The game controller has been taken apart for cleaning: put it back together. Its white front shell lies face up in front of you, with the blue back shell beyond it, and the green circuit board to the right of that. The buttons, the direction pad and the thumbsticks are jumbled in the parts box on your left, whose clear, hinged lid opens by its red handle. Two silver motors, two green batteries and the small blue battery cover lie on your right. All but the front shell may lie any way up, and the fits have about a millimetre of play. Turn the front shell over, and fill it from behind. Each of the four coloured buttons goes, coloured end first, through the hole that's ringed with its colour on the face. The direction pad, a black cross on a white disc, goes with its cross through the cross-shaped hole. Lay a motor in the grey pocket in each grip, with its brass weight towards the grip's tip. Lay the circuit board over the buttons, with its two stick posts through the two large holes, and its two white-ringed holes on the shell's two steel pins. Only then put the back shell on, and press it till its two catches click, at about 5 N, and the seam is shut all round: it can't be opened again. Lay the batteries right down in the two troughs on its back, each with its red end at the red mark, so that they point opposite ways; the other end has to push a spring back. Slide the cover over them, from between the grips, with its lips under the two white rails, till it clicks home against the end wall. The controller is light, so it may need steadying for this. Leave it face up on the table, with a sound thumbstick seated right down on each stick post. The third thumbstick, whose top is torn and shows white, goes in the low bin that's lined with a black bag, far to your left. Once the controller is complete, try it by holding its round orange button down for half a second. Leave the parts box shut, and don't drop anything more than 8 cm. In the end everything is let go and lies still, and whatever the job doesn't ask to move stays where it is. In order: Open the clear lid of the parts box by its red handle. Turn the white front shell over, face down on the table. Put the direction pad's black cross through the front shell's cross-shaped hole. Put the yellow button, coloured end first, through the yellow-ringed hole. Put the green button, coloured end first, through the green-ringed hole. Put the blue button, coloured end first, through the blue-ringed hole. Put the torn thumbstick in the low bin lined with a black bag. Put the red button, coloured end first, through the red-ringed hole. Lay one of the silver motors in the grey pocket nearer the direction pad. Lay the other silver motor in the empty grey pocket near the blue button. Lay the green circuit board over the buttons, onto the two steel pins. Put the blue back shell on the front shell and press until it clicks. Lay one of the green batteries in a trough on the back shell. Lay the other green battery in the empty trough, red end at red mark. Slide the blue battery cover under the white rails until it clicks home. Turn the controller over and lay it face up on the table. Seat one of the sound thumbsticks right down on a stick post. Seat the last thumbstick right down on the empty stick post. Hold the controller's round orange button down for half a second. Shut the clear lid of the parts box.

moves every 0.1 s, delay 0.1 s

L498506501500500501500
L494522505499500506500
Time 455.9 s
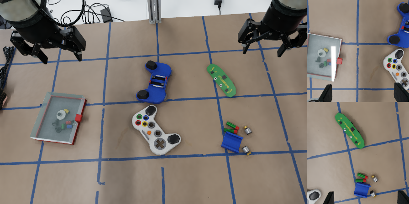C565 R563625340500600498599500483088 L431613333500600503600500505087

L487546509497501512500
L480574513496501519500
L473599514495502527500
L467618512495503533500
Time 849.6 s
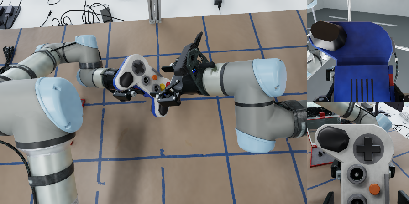C565 R488638329424556532539500592088 L486641331583456465539500592074

R495503503
R495502503
R496502503
R496502503
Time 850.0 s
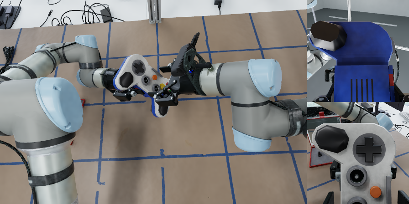C565 R487639330424557532539500592088 L486641331583456465539500592074

R496502503
R496502503
R496502502
R497501502
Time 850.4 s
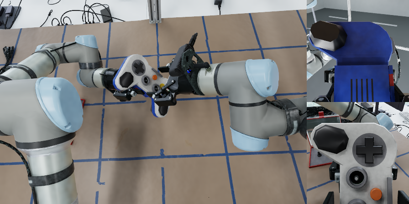C565 R486639330424557532539500592088 L486641331583456465539500592074

R497501502
R497501502
R497501502
R497501502
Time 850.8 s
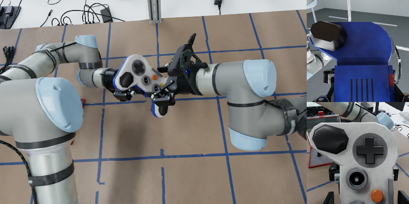C565 R485640330424557532539500592088 L486641331583456465539500592074

R497501503
R497501503
R497501503
R497501502
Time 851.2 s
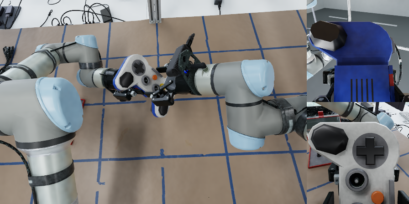C565 R484641331424557532539500592088 L486641331583456465539500592074

R498501502
hold
hold
hold
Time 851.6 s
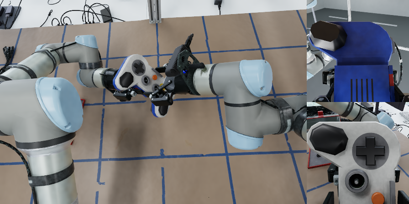C565 R484641331424557532539500592088 L486641331583456465539500592074

hold
R500499501500500500460
R500499500500500500460
R500499500500500500460
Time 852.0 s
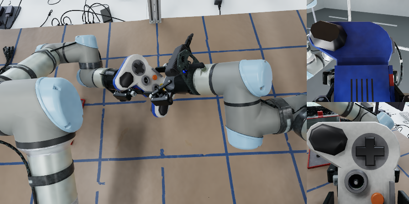C565 R484641331424556532539500592088 L486641331583456465539500592074

hold
R500500500500500500460
R500500500500500500460
R500500500500500500460
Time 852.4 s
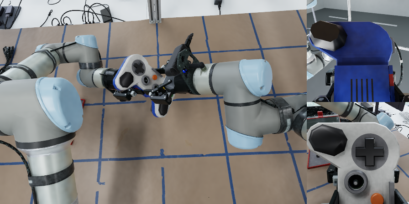C565 R484641331424556532539500592074 L486641331583456465539500592074

R500500500500500500460 L500500500500500500514
L500500500500500500513
L495503502500500500513
L490505504500500500513
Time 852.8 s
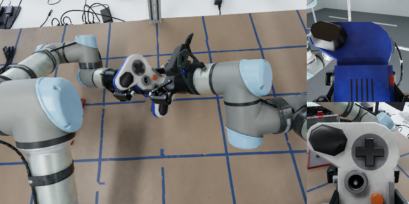C565 R484641331424556532539500592074 L486641331583456465539500592075

L487507506500500500512
L485509507
L485509507
L486509506
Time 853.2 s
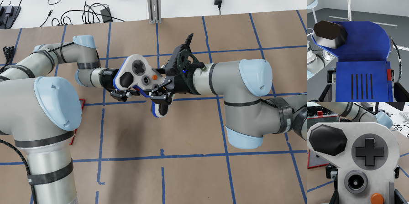C565 R484641331424557532539500592074 L483642332582456465539500592087

L487508506
L488507505
L489506505
L490506505
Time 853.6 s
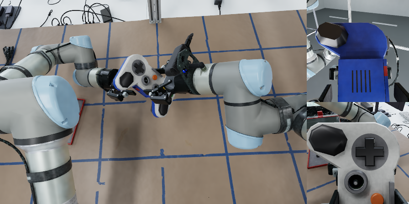C565 R484641331424557532539500592074 L480644333582456465539500592087

L491506504
L492505504
L493505503
L494504503
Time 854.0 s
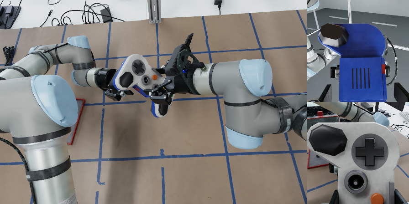C565 R484641331424556532539500592074 L478645334582456465539500592087

L493498503
L492492504
L492489504
L494490503
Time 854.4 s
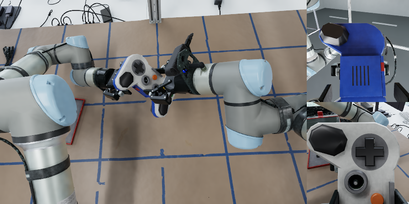C565 R484641331424556532539500592074 L477645335582456465539500592087

L496491502
L497494501
L498496501
L499498500
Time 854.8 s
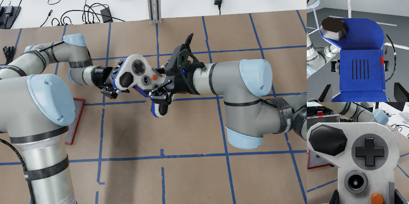C565 R484641331424556532539500592074 L475643336582456465539500592087

hold
hold
hold
hold
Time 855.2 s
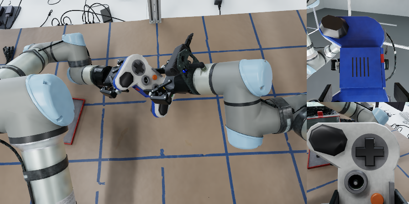C565 R484641331424556532539500592074 L475643336583456465539500592087

hold
L497499498502501499500
L489493493509502499500
L477486485519505498500
L462480477531508498500
L448478470542511500500
L436481467551514502500
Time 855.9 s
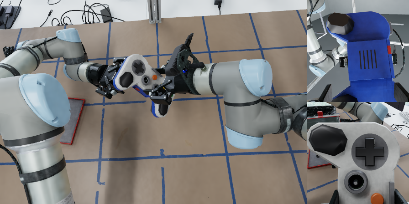C565 R484641331424556532539500592074 L470640332581460456542487590087

L427488468556516507500
L421495474558517511500
L419501483557517516500
L421505493552515518500
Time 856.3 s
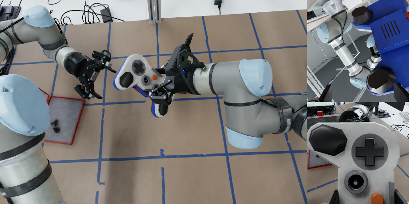C565 R484641331424556532539500592074 L454636324575489434554452570087

L430505501544512519500
L445504505533508516500
L463502505522505511500
L478501504513503507500
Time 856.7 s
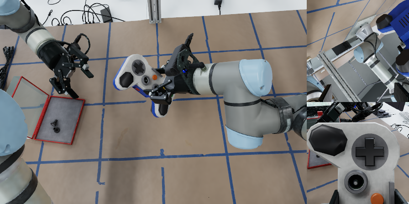C565 R484641331424556532539500592074 L437637323566526430568440542087

L488500502506501503500
L494500501503501502500
L497500501
hold
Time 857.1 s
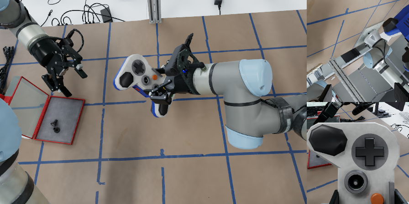C565 R484641331424556532539500592074 L433637324564534431571439536087

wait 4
L500501499
L497505498502500501500
L493511495505501503500
L488519493509502505500
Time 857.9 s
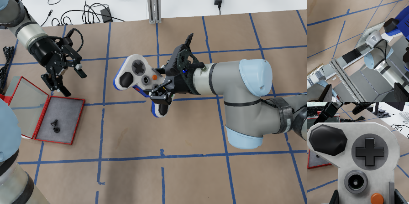C565 R484641331424556532539500592074 L433638324563535431572440535087

L482527491513502508500
L476534489517503511500
L471540488521503514500
L466544488524503516500
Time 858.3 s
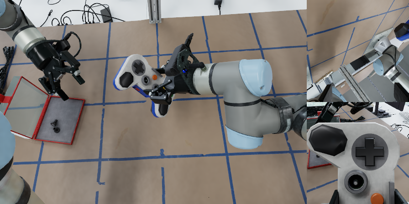C565 R484641331424556532539500592074 L429643322559546434576441527087

L461547489526503519500
L458548490527503521500
L455547491528502523500
L452545493529501524500
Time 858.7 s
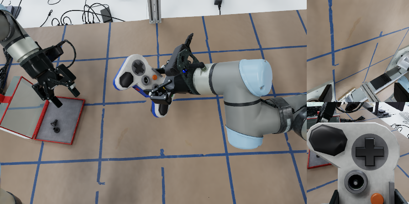C565 R484641331424556532539500592074 L420654320549567444585449513087

L451541494529500525500
L450537494529499525500
L451532494528497525500
L453526494527496524500
